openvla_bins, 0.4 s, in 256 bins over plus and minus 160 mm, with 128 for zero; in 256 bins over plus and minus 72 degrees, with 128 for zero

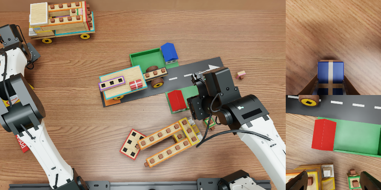R 178 21 769, -17 -6 98, 93 -35 14, 61. L -478 -150 987, -33 -6 94, 75 -62 22, 24. Camera 899, 0 -34 -94

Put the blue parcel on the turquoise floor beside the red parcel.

128 128 128 128 128 128 167 141 117 86 126 131 135 0
